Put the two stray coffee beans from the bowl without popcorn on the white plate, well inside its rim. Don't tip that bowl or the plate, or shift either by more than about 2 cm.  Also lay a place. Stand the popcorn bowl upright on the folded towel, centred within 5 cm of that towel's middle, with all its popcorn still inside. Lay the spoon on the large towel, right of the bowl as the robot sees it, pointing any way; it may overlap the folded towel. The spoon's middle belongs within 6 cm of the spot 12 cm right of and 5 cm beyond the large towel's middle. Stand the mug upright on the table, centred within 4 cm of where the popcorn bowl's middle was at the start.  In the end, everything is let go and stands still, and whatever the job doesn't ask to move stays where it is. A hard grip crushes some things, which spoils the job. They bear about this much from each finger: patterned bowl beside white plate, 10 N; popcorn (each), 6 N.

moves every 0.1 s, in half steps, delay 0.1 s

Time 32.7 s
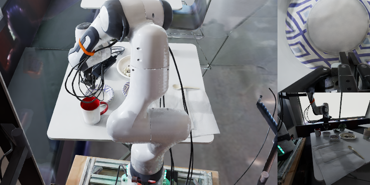C544 R445750513500600500448500415007e499608441

hold
R517496520
R532492540
R548490562
R558490574
R561492577
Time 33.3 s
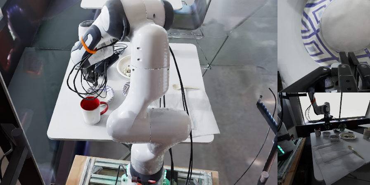C544 R450748519500600501448501415007e500609442

R543496555
R539500555
R540502556
R547504567
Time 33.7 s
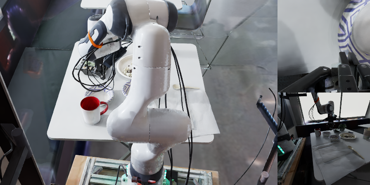C544 R458747529500600502448502415007e503611445

R541504556
R543504560
R544504563
R548504570
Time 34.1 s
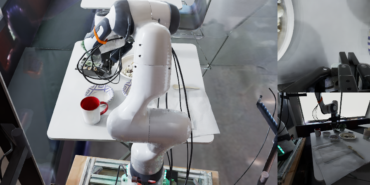C544 R466748539501600502448502415007e506615450

R540504558
R541506560
R542506564
R548504570
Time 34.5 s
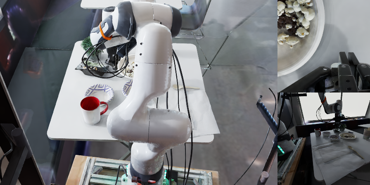C544 R473748549501600502448502415007e508619454

R538504559
R541506562
R543506566
R548506575
